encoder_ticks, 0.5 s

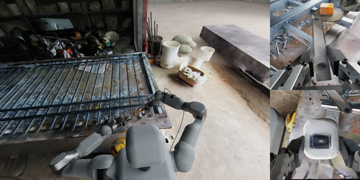R joints 42 49 -87 81 56 -10 -62, 499 -58 140, -10 56 -82, 98 18 0, 51. L joints 31 -21 27 -118 -61 14 1, 480 88 103, 60 -65 -47, -73 -68 1, 21. Camera -120 38 1153, 70 -4 -71, -9 -100 -3
2522,2607,1056,2970,2683,1932,1345,51,2402,1805,2361,701,1353,2204,2064,21

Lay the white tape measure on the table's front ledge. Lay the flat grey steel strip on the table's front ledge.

2519,2519,1057,3027,2613,2000,1287,38,2366,1820,2372,761,1415,2166,2289,10
